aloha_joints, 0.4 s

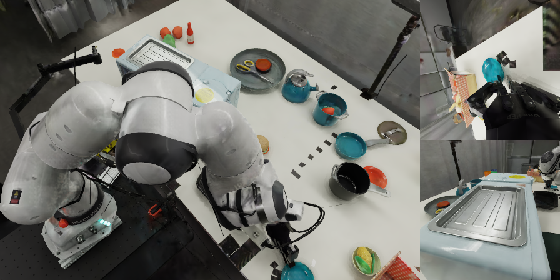R joints -43 42 -4 -114 -96 145 59, 352 -513 20, -18 -69 -70, 18 68 -71, 20. Camera 78 -449 971, 35 38 -86, 74 -68 0
[-0.746, 0.736, -0.075, -1.995, -1.667, 2.537, 1.033, 0.23]

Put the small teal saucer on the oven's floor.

[-0.765, 0.747, -0.083, -1.979, -1.657, 2.562, 1.000, 0.22]
